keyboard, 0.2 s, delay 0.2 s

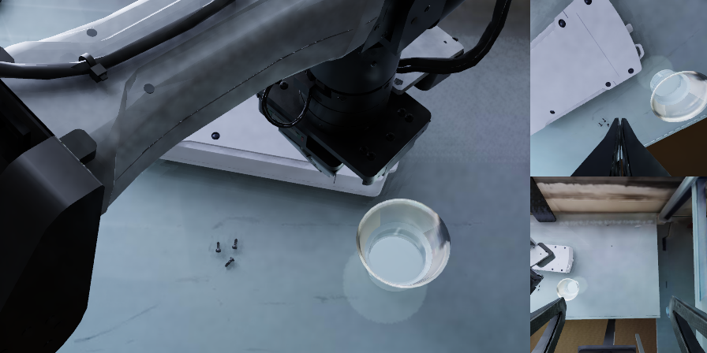R 292 411 263, 3 88 48, 100 0 -7, 98. L 65 623 296, 0 100 -1, 73 -1 -68, 3. Camera 719, 2 91 41, 100 -3 0

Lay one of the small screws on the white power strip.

L> d4 f5 w3 q1 x3
